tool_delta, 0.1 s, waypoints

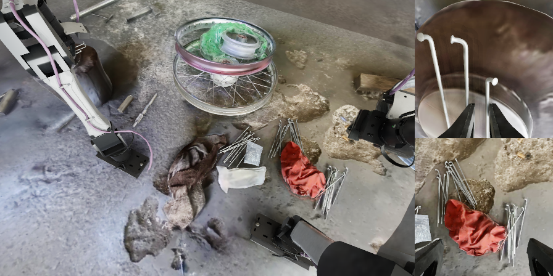R 392 422 214, 18 90 41, 91 1 -41, 68. L -522 519 617, -9 99 12, 58 15 -80, 12. Camera 714, 0 90 44, 100 0 0

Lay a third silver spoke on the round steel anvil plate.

R475447532505506498499 L504507471498503500499
